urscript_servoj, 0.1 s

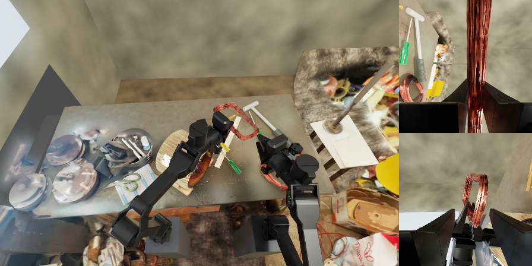R joints 0 35 48 -21 -26 84, 247 -150 355, 89 45 -12, -8 -10 -99, 42. L joints -36 75 62 4 12 -88, 331 -60 335, 65 -74 -16, 11 -12 99, 8. Camera -119 45 990, 54 2 -84, -1 -100 -3
servoj([0.0044, 0.6114, 0.8459, -0.3688, -0.4598, 1.4636]) # right
rq_move(131) # right
servoj([-0.6313, 1.3123, 1.0752, 0.0708, 0.2154, -1.5432]) # left
rq_move(231) # left

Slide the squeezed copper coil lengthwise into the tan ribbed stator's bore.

servoj([0.1182, 0.5184, 0.7281, -0.2667, -0.3071, 1.6618]) # right
rq_move(255) # left
